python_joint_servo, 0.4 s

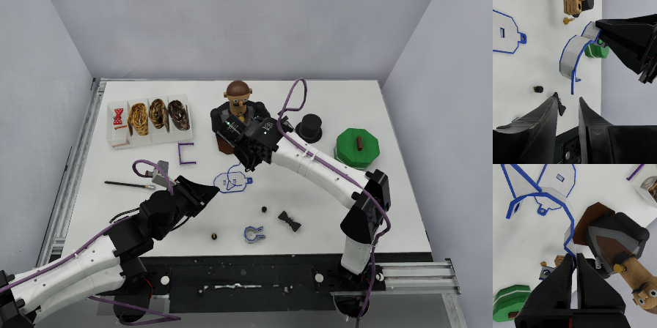R joints 52 104 102 -68 29 98, 301 -8 196, 57 -7 -82, 66 63 40, 4. L joints -54 39 24 -2 -21 -75, 198 82 186, 81 -51 -29, 3 -46 89, 21. Camera -170 17 962, 50 -3 -87, -2 -100 3
right.servo_j([0.907, 1.815, 1.785, -1.185, 0.514, 1.719])
right.gripper.move(0.004)
left.servo_j([-0.945, 0.679, 0.414, -0.042, -0.360, -1.301])
left.gripper.move(0.021)

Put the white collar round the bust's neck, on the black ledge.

right.servo_j([0.907, 1.815, 1.785, -1.187, 0.514, 1.719])
right.gripper.move(0.000)
left.servo_j([-0.996, 0.699, 0.393, 0.014, -0.389, -1.271])
left.gripper.move(0.022)
